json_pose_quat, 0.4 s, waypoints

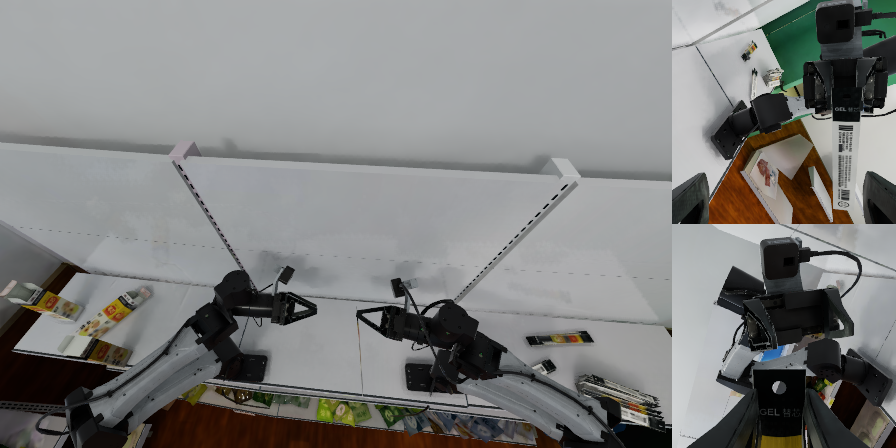R 80 -62 297, 21 98 -4, 34 -11 -94, 24. L 101 63 259, 3 -99 -13, -43 -13 89, 77. Camera -121 -12 882, 62 3 -78, 5 -100 0
{"right": {"position": [0.080, -0.062, 0.297], "rotation": [0.667, -0.718, -0.053, -0.194], "gripper": 0.024}, "left": {"position": [0.101, 0.063, 0.259], "rotation": [0.642, 0.734, -0.158, 0.156], "gripper": 0.077}}

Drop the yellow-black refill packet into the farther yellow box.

{"right": {"position": [0.075, -0.036, 0.289], "rotation": [0.662, -0.715, -0.083, -0.210], "gripper": 0.020}, "left": {"position": [0.075, 0.042, 0.268], "rotation": [0.674, 0.704, -0.202, 0.098], "gripper": 0.078}}
